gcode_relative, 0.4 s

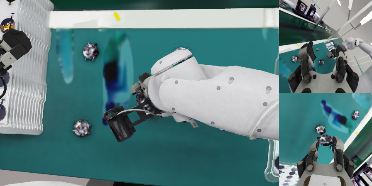R 300 -50 140, 3 41 -91, 82 52 25, 44. L 378 191 303, 62 -78 0, -55 -43 72, 65. Camera 199 -178 859, 15 20 -97, 8 -98 -19

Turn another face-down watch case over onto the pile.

T1 G91 G1 X-6.3 Y8.5 Z-24.0 A-15.0 B1.1 C-1.8 S0.0
T2 G91 G1 X-0.2 Y0.4 Z-0.1 A0.0 B0.0 C0.0 S66.2
